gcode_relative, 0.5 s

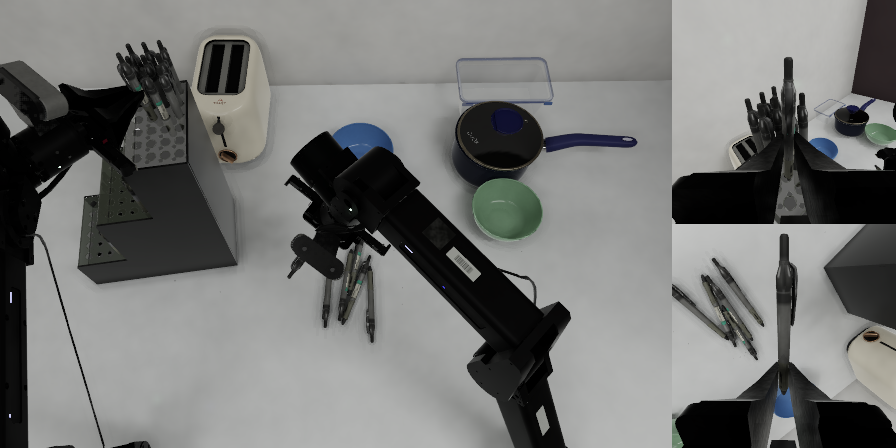R 359 20 173, 25 22 -94, 53 78 33, 9. L 425 251 403, 76 -63 -15, -65 -76 -9, 9. Camera 0 0 902, 44 1 -90, 0 -100 -1

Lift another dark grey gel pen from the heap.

T1 G91 G1 X0.1 Y-0.2 Z-1.1 A0.0 B0.0 C0.0 S0.0
T2 G91 G1 X1.5 Y0.9 Z36.1 A0.3 B-0.3 C0.6 S0.0
